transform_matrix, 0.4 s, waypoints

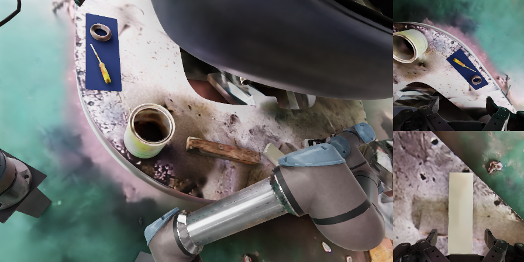R 671 -610 112, 0 -1 -100, -99 15 0, 88. L 375 354 442, 51 -4 -86, 3 100 -3, 88. Camera -5 -4 847, 54 -13 -83, 41 -82 39
right matrix: -0.153 -0.988 -0.003 0.671 -0.988 0.153 -0.005 -0.610 0.006 0.002 -1.000 0.112; gripper: 0.088
left matrix: -0.860 0.029 0.509 0.375 0.012 0.999 -0.037 0.354 -0.510 -0.026 -0.860 0.442; gripper: 0.088

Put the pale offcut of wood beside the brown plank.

right matrix: -0.166 -0.986 -0.002 0.661 -0.986 0.166 -0.001 -0.654 0.002 0.002 -1.000 0.048
